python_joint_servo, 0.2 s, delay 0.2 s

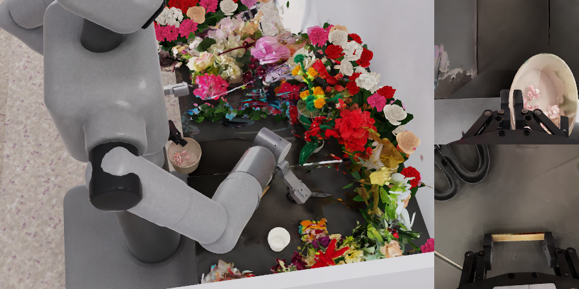R joints 34 3 -78 -57 133 -11 -66, 329 3 15, 0 0 -100, -71 -71 0, 49. L joints 55 18 6 -93 -37 1 -20, 120 176 44, 62 -41 -67, 1 -85 53, 3. Camera 106 -642 1410, 7 50 -86, 99 -14 0
right.servo_j([0.599, 0.061, -1.358, -0.987, 2.320, -0.199, -1.160])
right.gripper.move(0.049)
left.servo_j([0.954, 0.322, 0.108, -1.629, -0.643, 0.019, -0.341])
left.gripper.move(0.003)

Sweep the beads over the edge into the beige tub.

right.servo_j([0.575, 0.051, -1.316, -0.981, 2.275, -0.179, -1.170])
right.gripper.move(0.039)
left.servo_j([0.816, 0.306, 0.125, -1.646, -0.654, 0.147, -0.276])
left.gripper.move(0.000)
